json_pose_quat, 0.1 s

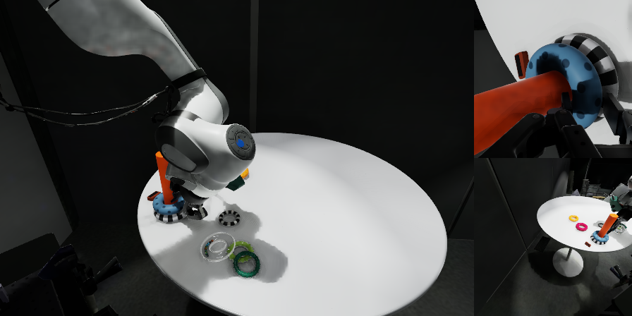R 467 45 50, -6 67 -74, 4 -74 -67, 35. Camera 192 -493 508, 60 65 -47, 73 -68 -1
{"arm": {"position": [0.467, 0.045, 0.050], "rotation": [0.357, -0.933, -0.030, 0.023], "gripper": 0.035}}

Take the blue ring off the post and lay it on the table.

{"arm": {"position": [0.467, 0.045, 0.045], "rotation": [0.358, -0.933, -0.039, 0.019], "gripper": 0.036}}
